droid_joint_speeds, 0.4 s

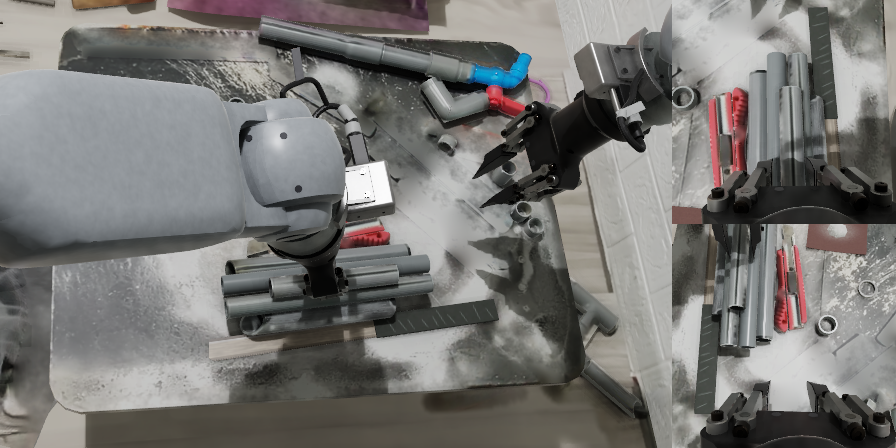R joints 63 56 -121 91 61 -10 -46, 485 -171 121, -2 31 -95, 100 9 0, 33. L joints -44 -62 100 -102 -78 34 15, 411 -9 60, 3 -34 -94, -100 -9 0, 29. Camera 156 193 863, 35 -24 -90, -10 -97 22

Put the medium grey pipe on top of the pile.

[0.00, 0.00, 0.00, 0.00, 0.00, 0.00, 0.00, 0.65, -0.51, 0.19, 0.19, -0.18, -0.02, -0.04, 0.31, 0.59]
